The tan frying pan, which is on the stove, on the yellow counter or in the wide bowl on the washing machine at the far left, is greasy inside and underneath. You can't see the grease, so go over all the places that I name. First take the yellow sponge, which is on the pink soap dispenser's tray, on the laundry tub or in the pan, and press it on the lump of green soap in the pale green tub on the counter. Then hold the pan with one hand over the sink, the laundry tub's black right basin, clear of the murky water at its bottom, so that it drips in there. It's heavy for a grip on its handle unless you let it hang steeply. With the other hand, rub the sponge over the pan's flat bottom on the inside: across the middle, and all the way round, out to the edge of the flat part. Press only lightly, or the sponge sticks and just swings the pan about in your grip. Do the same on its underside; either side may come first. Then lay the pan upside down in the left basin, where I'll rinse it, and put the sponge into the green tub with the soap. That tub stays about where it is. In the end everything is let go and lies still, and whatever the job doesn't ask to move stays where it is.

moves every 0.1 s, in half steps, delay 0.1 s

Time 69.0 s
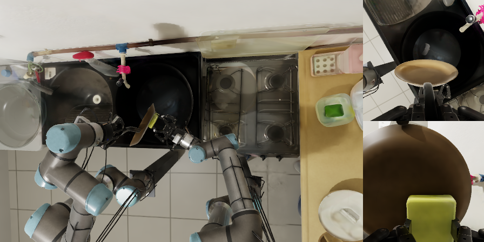C601 R409775238414498550550501586059 L402708230506600496550500587020

R519456515500502504490
R519456515
R515462513
R510462503
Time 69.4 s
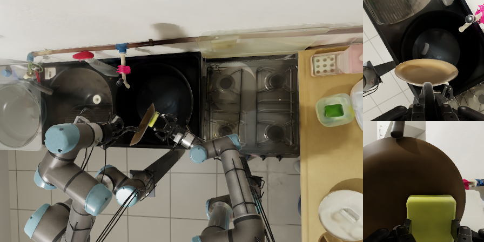C601 R411771239414497551551502586059 L402707230507600497550499587020

R506462494502500502490 L500502498498500498490
R501460486
R499458480
R499456478502500502490
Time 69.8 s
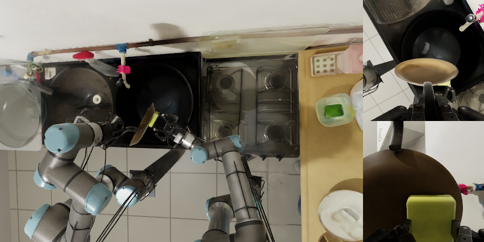C601 R412766239414496551551502586059 L402707230508600496550499587020

R497454476
R497462480
R493468474502498502490
R488476469 L500500502498500500490
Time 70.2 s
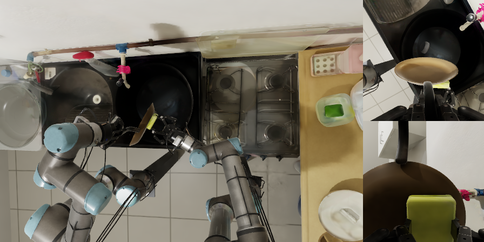C601 R412761237414496551551502586059 L402707230508600496550500587020

R484480463 L500500502
R482482459502496502490
R480486457
R480486455 L502498500500500498490
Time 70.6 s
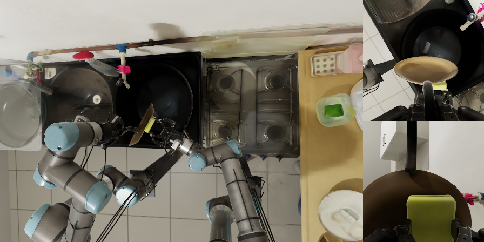C601 R411758233414494550550501587059 L402708230508600495550500587020

R480486455500496502490
R484490465
R487504477
R489520487
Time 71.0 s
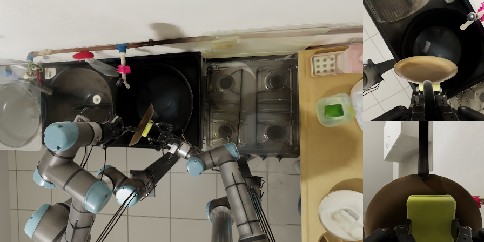C601 R408756229413494549549501587059 L402708230509599495550500587020

R490534495500500498490
R488544499 L500500500500500498490
R488548503 L498502498
R488550503498500498490
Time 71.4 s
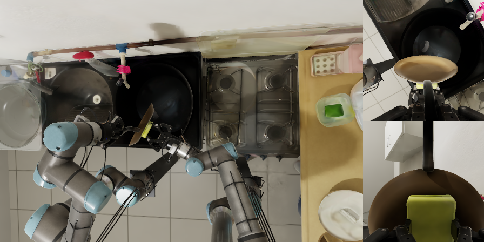C601 R407759228413494548548501587059 L403707230509599495550500587020

R488552505
R490552505
R490552505 L500500500498500498490
R490552505
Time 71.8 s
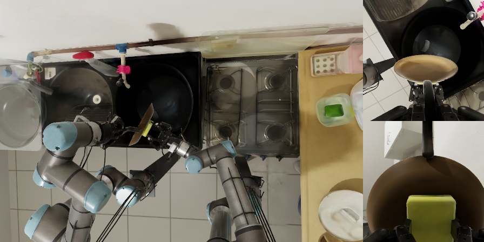C601 R405765228413494548548501587059 L402708230510599495550500587020

R490552503
R490552503
R490552503
R490552503502500502490
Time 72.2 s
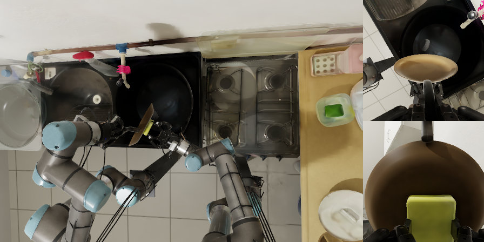C601 R404770229413494548548501588059 L402708230511599494550500587020

R488550505
R488550505
R492540502
R490526491
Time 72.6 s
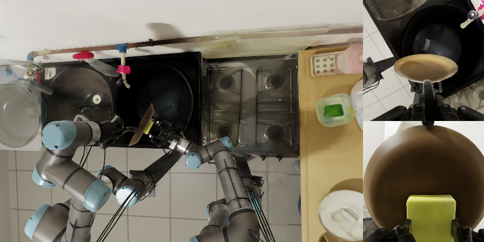C601 R403776230413493548548501588059 L402708230511599494550500587020

R487512479 L500500500500500498490
R484500469498502500490
R482494461
R482488457
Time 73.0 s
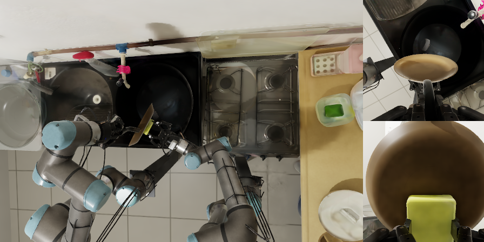C601 R402778229413493548548501587059 L402708230511599494550500587020

R482486455498504500490
R482486455
R484490463 L500500500498500498490
R488484467 L500500500
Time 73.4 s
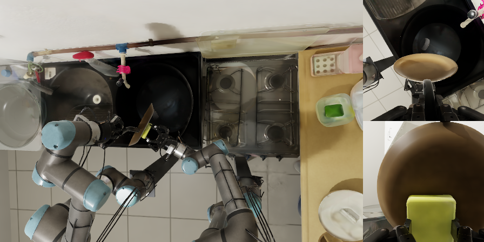C601 R399777224413493550550501587059 L402708230512599494550500587020

R492476470 L500502500
R497468472 L502502500
R497462474498502498490
R499460474
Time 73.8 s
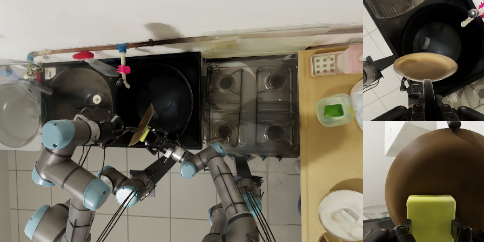C601 R398774220414493550550502586059 L402708230512599493550500587020

R497456474
R497462478
R503462488 L500500500500500498490
R508462498
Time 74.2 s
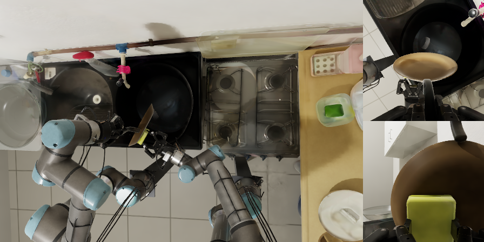C601 R398769217414494551551502586059 L403708230512599493550500587020

R514460505
R516458509
R519456513500500498490
R519454513 L500500498498500498490
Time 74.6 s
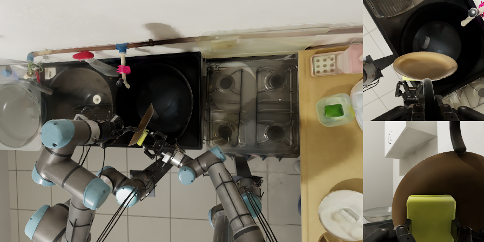C601 R399766217414495551551502586059 L403708230513599493550500587020

R517462511
R519468517
R521474525500498498490
R524478531
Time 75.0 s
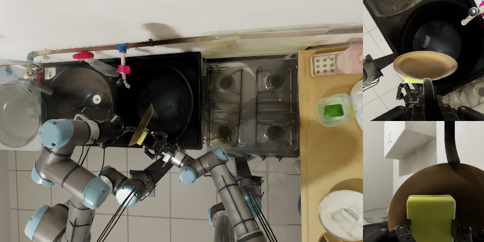C601 R401760219414495551551502586059 L403708230514599492550500587020

R524480535500496498490
R524482537
R526482539 L500500502500500498490
R526482539502496500490
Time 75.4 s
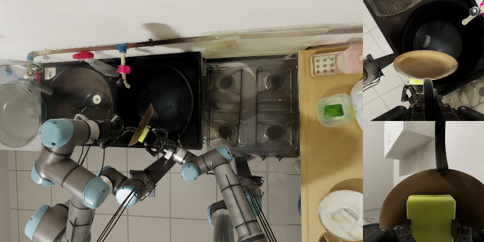C601 R404758223413496549549502587059 L403708230514599492550500587020

R522486533
R520492533
R518500535
R518508537
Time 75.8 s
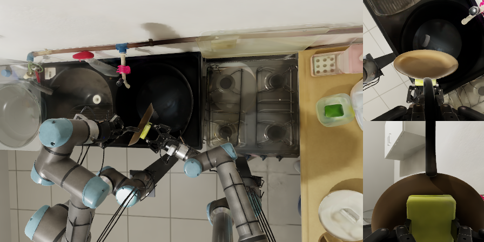C601 R406756227413496548548501588059 L403708230515599492550500587020

R518512541500498500490
R518514543502496500490 L500500498498500498490
R520514543
R520516543
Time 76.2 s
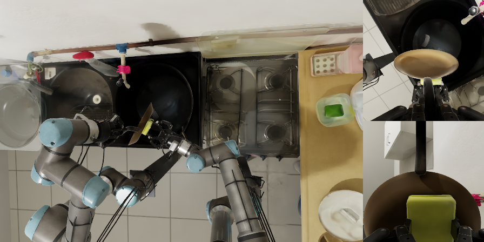C601 R408758232412496547547501588059 L403708230515598492550500587020

R516512535
R512520531500498502490
R507526528
R503534528
